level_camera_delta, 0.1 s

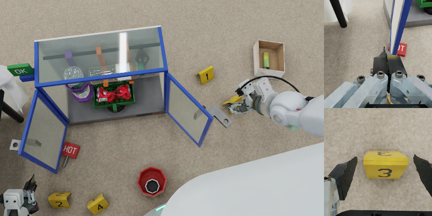R 264 1110 448, -30 85 43, 82 0 57, 74. L -387 1006 153, 1 53 85, 100 0 -1, 0. Camera 1172, 0 94 35, 100 0 0

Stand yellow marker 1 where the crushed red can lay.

R499489501500500500501 L500500500500500500501
